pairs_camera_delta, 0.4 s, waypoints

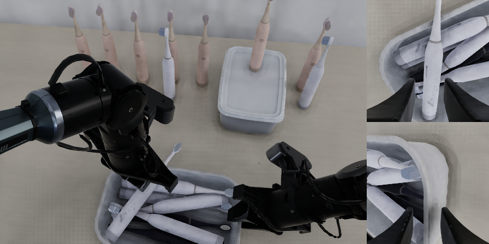R 99 161 683, -63 33 70, 76 45 47, 26. L -77 89 660, 3 55 84, 82 47 -34, 30. Camera 727, 0 -55 -84

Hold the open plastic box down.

R: position x=+0 y=+0 z=+0 rotation rx=+0.0 ry=-0.1 rz=+0.0 grip=-13 | L: position x=+7 y=+21 z=+26 rotation rx=-3.4 ry=-3.1 rz=+2.4 grip=+12
